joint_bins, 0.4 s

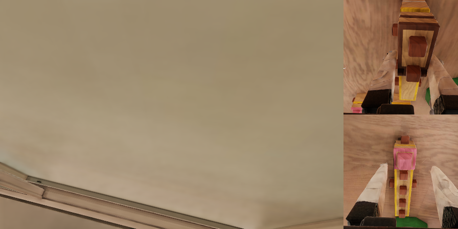R joints 33 115 -59 -23 -38 100, 247 -167 85, 3 -17 -99, -99 -13 0, 49. L joints -61 149 -75 -27 50 134, 28 -52 80, -1 -2 -100, -2 100 -2, 31. Camera 521 97 952, -45 -9 -89, -19 98 0

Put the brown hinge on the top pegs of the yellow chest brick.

128 128 128 128 128 128 126 129 128 128 126 127 129 0
